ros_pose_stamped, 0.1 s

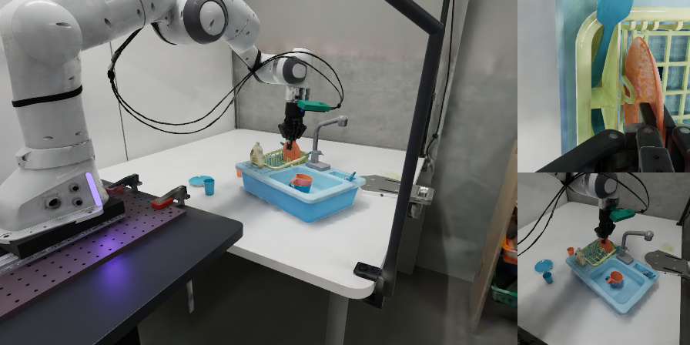R 727 -174 150, -13 5 -99, -92 37 14, 6. Camera -314 -653 454, 81 48 -34, 51 -86 0
pose: {position: {x: 0.7269, y: -0.1741, z: 0.1498}, orientation: {x: 0.560, y: -0.825, z: -0.057, w: 0.040}}
gripper: {position: 0.0062}

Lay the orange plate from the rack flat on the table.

pose: {position: {x: 0.7084, y: -0.1667, z: 0.1787}, orientation: {x: 0.559, y: -0.826, z: -0.059, w: 0.042}}
gripper: {position: 0.0001}
